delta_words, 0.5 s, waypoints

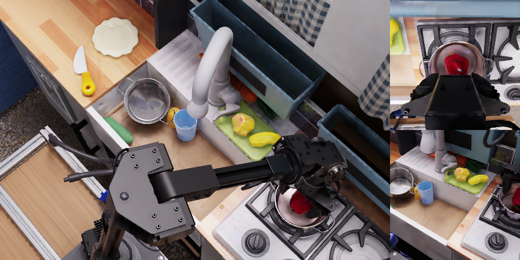R 172 766 216, -3 100 -7, 68 -3 -73, 50. Camera 844, 0 92 40, 100 0 0

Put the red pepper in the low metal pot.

R left 7 up 50 near 8 tipaway 1 tipright 3 open 3
